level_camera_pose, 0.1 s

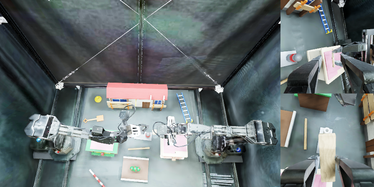R 130 1046 261, -58 80 14, -1 -18 98, 25. L 44 998 278, 74 51 44, 63 -76 -18, 34. Camera 1238, 2 90 43, 100 -2 0
R532761315442580514499482598025 L511749320574551544563424482034

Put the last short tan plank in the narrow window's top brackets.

R529760324437575521505477597019 L511749320574551544563424482033
